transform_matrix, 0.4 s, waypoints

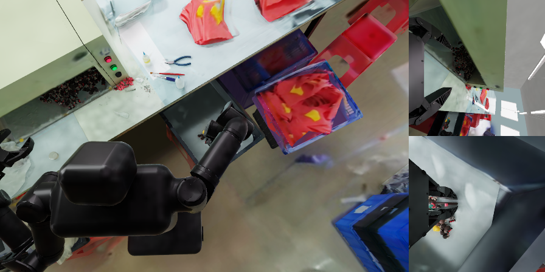R 281 -331 -282, 0 -1 -100, 36 93 -1, 19. L 261 451 196, 89 -34 -29, -36 -93 -1, 94. Camera 2 -260 1117, 24 -1 -97, -2 -100 0
right matrix: -0.933 0.359 -0.004 0.281 0.359 0.933 -0.006 -0.331 0.001 -0.007 -1.000 -0.282; gripper: 0.019
left matrix: 0.267 -0.359 0.894 0.261 -0.116 -0.933 -0.340 0.451 0.957 -0.013 -0.291 0.196; gripper: 0.094

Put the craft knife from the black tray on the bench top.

right matrix: -0.932 0.361 -0.003 0.282 0.361 0.932 0.000 -0.330 0.002 -0.001 -1.000 -0.287; gripper: 0.017
